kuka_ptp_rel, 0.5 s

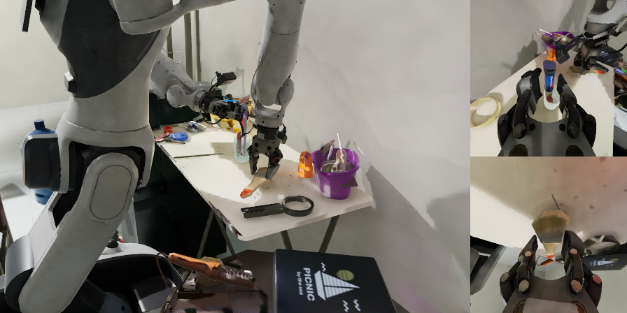R joints 23 -72 -68 -99 42 13 30, 311 -208 40, -13 -4 -99, 55 -83 -4, 48. L joints 41 -44 6 -97 36 4 26, 364 2 148, 50 -85 -15, -85 -52 10, 28. Camera -223 -1046 536, 43 81 -41, 88 -47 0

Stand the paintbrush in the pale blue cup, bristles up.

R: PTP_REL {A1 4.31, A2 10.77, A3 0.29, A4 -4.93, A5 -12.95, A6 -13.59, A7 -8.56}
R: GRIP(28.0)
L: PTP_REL {A1 0.07, A2 5.49, A3 0.80, A4 -4.30, A5 1.23, A6 -0.27, A7 1.04}
L: GRIP(27.9)
